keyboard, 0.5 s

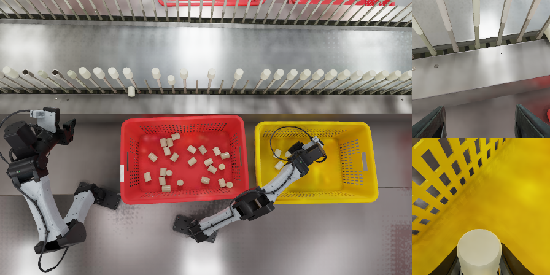R 523 1135 149, 44 80 42, 67 2 -74, 27. L -455 890 209, 12 65 75, 99 -1 -15, 56. Camera 1081, 6 98 17, 100 -6 0

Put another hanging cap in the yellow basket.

R> d3 f12 s2 k1 e1 x6
